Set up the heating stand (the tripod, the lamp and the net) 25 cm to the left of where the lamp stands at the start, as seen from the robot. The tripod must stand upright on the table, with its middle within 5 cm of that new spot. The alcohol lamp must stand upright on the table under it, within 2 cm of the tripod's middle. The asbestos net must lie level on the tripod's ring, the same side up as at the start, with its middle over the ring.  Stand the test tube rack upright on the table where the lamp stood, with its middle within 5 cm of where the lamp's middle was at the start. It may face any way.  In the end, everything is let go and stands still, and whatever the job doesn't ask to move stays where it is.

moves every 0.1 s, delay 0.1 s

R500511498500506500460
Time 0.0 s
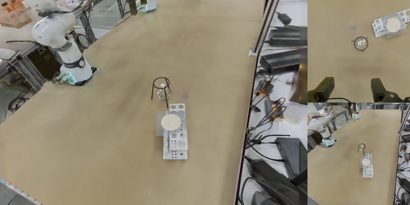C548 R479568426500600500464500407064e371513474

R501522497500512501460
R501533495499516501461
R502534495499518501469
R501534495499518501477
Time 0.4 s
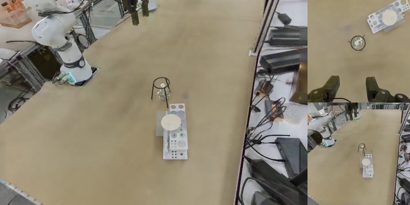C548 R479577424498600500447499416043e371513473

R501534495499518501484
R502534495498518501491
R502534495498518500500
R501534495499518500500
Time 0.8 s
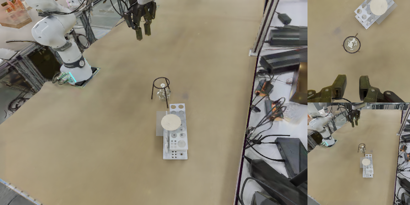C548 R479592422496600499425496434023e373513473

R501534495499518501500
R502534495499518501500
R503534495499518501500
R501534494499518501500
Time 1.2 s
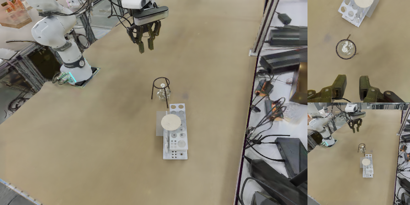C548 R479607420494600499410495457023e376514471

R501533495499517501500
R502533495499517501500
R501534495499518501500
R501519496499510500500
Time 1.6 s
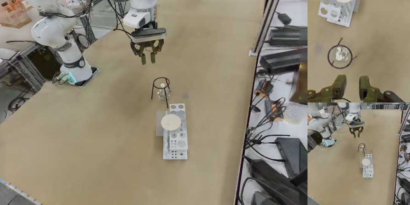C548 R480622418492600500402492483023e381516469

R502516497499508500500
R501515498499511500500
R500522497500511501500
R501515498500506500500
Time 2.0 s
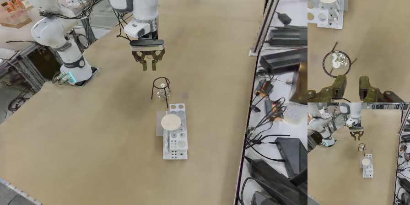C548 R480630417491600501400491499023e385517467

R501508498500505500500
R501506499500506500500
R501510499500505500500
R502509499500504500500
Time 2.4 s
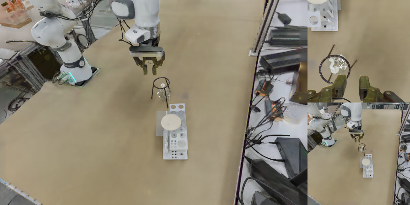C548 R480634416491600501401491507023e387518466

R501507500499504500500
R501506499500504500500
R501507499500504500500
R501507499500504500500
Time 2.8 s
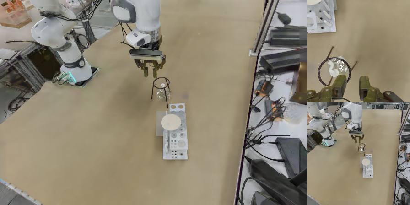C548 R480638416491600501401491513023e389519465

R501503500
hold
hold
hold
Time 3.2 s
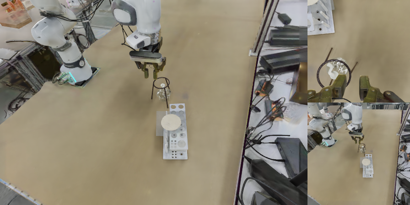C548 R480639415491600502402491516023e390519465

R503510502500498500500
R506521504
R506527502
R503523500
R500512500
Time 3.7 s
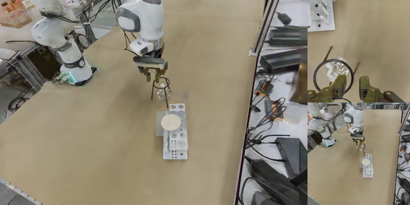C548 R482647416490600501401490514023e393521464

R500506500
R501503500500499499477
R501503500500499499477
R500502500500500500479
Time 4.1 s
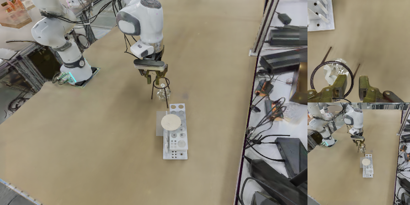C548 R482650416491600501401491514018e394522463

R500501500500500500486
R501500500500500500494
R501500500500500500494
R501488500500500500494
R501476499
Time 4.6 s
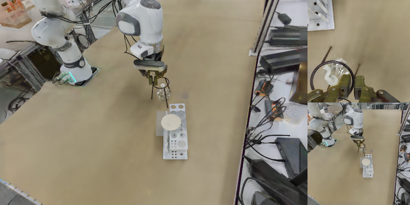C548 R482650416491600501401491514007e394521463

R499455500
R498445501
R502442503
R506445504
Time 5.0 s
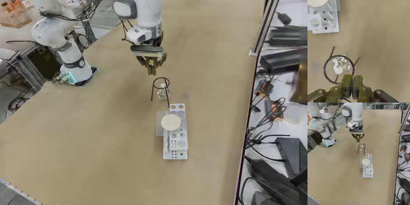C548 R482631416492600501401492514000e388518466

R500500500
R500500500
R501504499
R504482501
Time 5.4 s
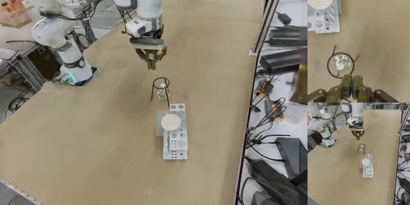C548 R484625417491600501401491514000e387518467

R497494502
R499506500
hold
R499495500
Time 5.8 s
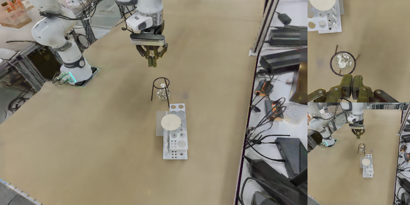C548 R484623417491600501401491514000e386518467

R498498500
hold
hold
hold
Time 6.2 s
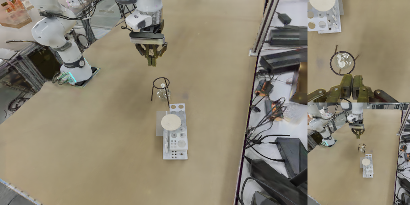C548 R483622417491600501401491514000e386517467

hold
hold
R499511498500497499523
R497522497500495499523
R496533496500494500521
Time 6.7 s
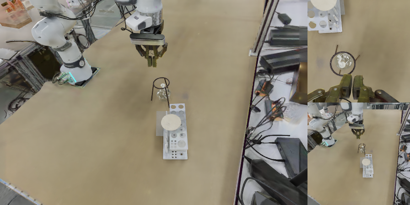C548 R483624417492600501401492511006e386518467

R496535496500493500514
R497534496500493500507
R497533497500496500500
R499532498
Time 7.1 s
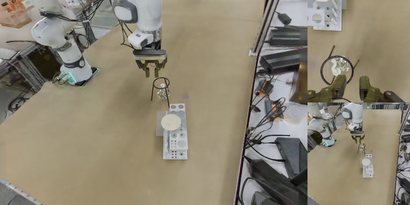C548 R481639415491600500400491502024e390519465

R501526500
R501520500
R500509500
R500504500
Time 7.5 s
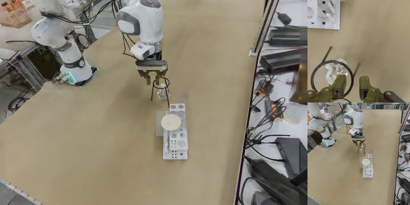C548 R481649415491600500400491501024e394521463

R500502500500500499477
R500502500500500499477
R500501501501500500479
R500500501501500500486
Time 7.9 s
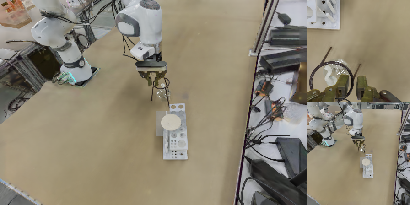C548 R481650415492600500400492501011e395522463

R500500501501500500493
R500500500500500500494
R501487500500500500494
R500475500
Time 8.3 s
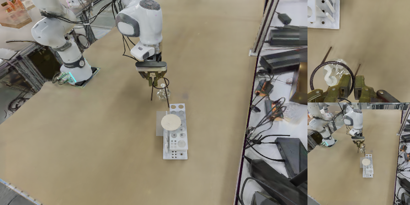C548 R481650415492600500400492501007e394521463

R499455501
R499445502
R503442503
R506444504
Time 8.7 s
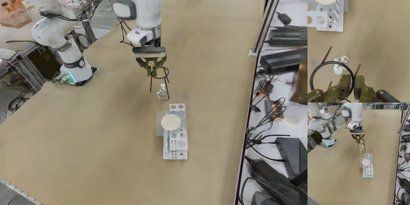C548 R482631415492600500400492501007e388518466

R506464503
R504480502
R501497500
hold
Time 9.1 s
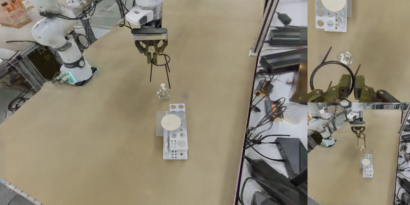C548 R484617416492600500400492501007e385517467

hold
hold
hold
R510499505
R520500509
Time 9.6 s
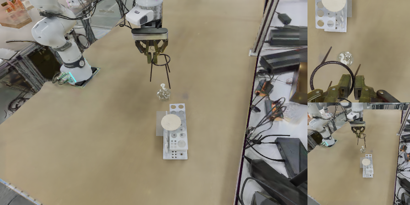C548 R485617416492600500400492501007e386518467

R530501513
R532502512
R533500512
R533500513
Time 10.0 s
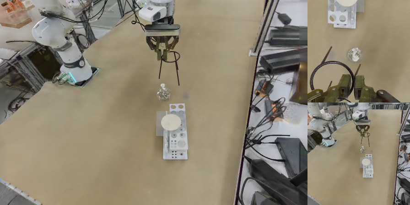C548 R497618421492600500400492501007e394521466

R532501514
R532502513
R531507512
R530512512
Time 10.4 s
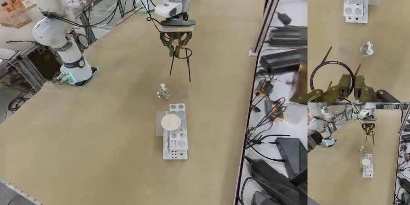C548 R510619427492600500400492501007e404527465

R529515512
R523521509
R517526506
R514531505
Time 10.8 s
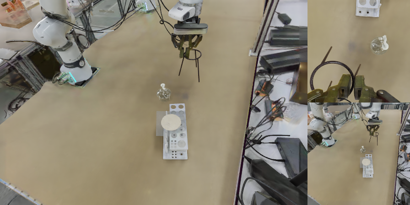C548 R521627432491600500400491501007e413534464

R510531504
R505527502
R501523499
R501518500
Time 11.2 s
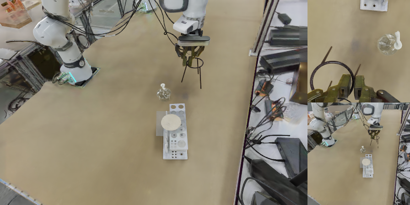C548 R524640433491600500400491501007e418539464

R501513501
R501511501
R500509500
R500509500
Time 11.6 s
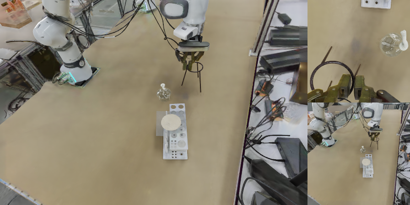C548 R524645433491600500400491501007e419540463

R501508500
R501507500
R500508500
R500507500
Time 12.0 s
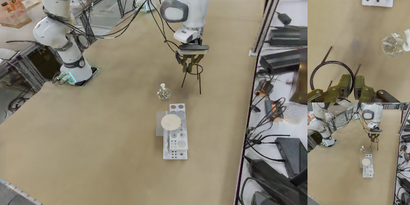C548 R524649433491600500400491501007e420541463

R500504500500501499514
R501502500500501499514
R500501500500500500513
R499501501501500500506
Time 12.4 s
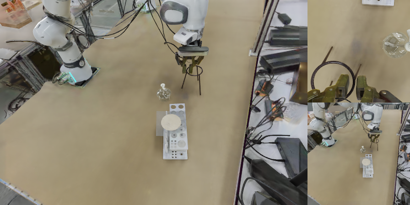C548 R524650433492600500400492502017e420541463

hold
hold
hold
hold
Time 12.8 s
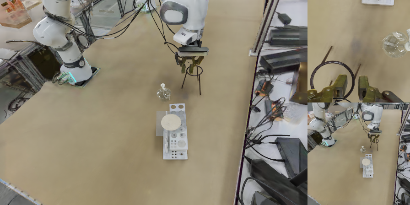C548 R524650433492600500400492502020e420541463

R500488500
R500475500
R489472495500499500500
R479480490500498500500
R470496485500497498528
